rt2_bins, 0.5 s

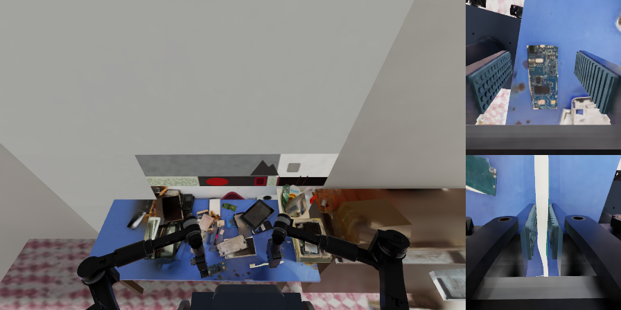R 326 -149 38, 0 0 -100, -99 -13 0, 11. L 294 194 78, 0 0 -100, 97 24 0, 61. Camera -53 25 1278, 69 2 -72, 1 -100 -2

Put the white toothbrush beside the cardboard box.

0 132 119 128 130 128 147 235 128 128 128 128 128 128 63
